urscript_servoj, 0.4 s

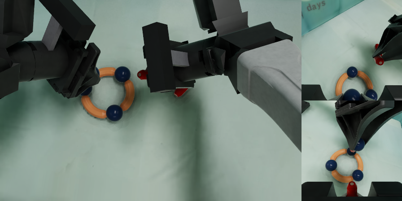R joints 23 96 61 -31 -47 -75, 297 0 83, -3 79 -62, 95 22 23, 14. L joints -9 75 46 -26 28 23, 282 117 97, 43 -56 -71, -70 -70 13, 30. Camera 85 -15 649, 28 3 -96, 9 -100 0
servoj([0.4053, 1.6796, 1.0659, -0.5335, -0.8282, -1.3112]) # right
rq_move(205) # right
servoj([-0.1611, 1.3065, 0.8107, -0.4534, 0.4955, 0.4056]) # left
rq_move(150) # left

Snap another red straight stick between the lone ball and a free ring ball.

servoj([0.3937, 1.7054, 0.9039, 0.1502, -1.0713, -0.8588]) # right
rq_move(255) # right
rq_move(255) # left
